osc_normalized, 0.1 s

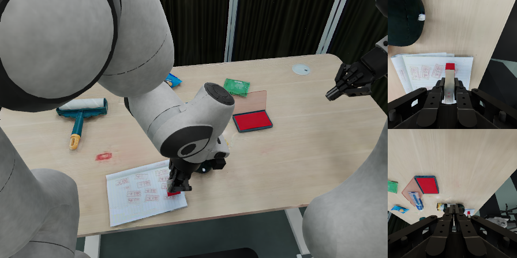R 460 -398 192, -10 70 -71, -99 -14 0, 2. L 273 74 64, -3 34 -94, -98 -19 -4, 14. Camera -138 40 740, 67 -4 -74, -7 -100 -1

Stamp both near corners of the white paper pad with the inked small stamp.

[0.000, 0.000, 0.000, 0.000, 0.000, 0.000, 0.99, 0.078, 0.037, 0.015, -0.004, 0.000, 0.002, 1.00]
